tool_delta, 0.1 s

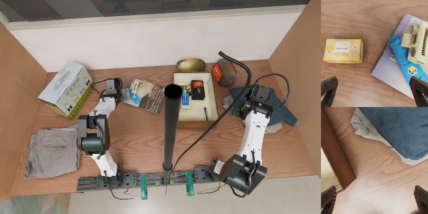R 387 790 378, 18 91 36, 90 0 -44, 92. L -265 898 563, -10 78 61, 99 2 14, 91. Camera 1007, -1 88 47, 100 2 0

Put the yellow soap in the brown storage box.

R500500500500500500501 L510467513497495502501
